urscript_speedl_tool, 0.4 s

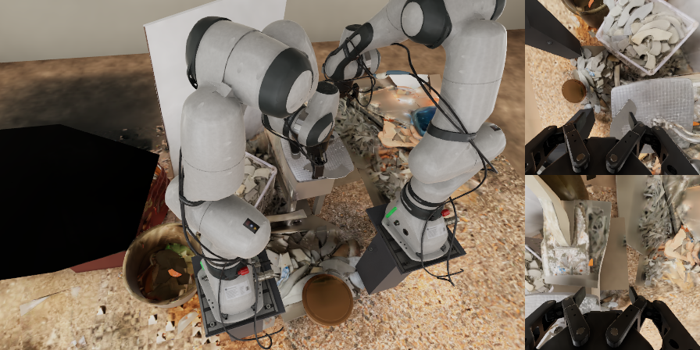R 322 939 1031, 1 100 -2, 96 0 26, 89. L 182 913 693, 2 100 -1, -13 2 99, 88. Camera 990, 1 81 59, 100 -1 0

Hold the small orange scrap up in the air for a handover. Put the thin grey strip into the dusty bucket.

speedl(in_tool([0.023, -0.050, 0.093, 0.00, -0.05, -0.01]), a=5) # right
rq_move(0) # right
speedl(in_tool([-0.136, 0.008, 0.033, 0.01, 0.00, 0.00]), a=5) # left
rq_move(5) # left
